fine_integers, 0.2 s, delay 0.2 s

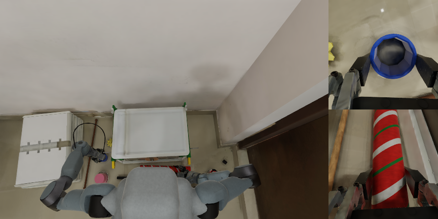R 173 -127 25, 32 66 -68, 91 -1 41, 50. L 261 448 32, -7 -20 -98, -94 34 0, 64. Camera 65 -25 1568, 37 -1 -93, 0 -100 2
17263,-12718,2514,-17619,-20480,-11378,4992,26067,44794,3228,17009,-24268,1824,6381

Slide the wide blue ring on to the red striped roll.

16311,-13619,10711,-17529,-20529,-12253,874,27121,45396,9676,16410,-23926,3744,2288
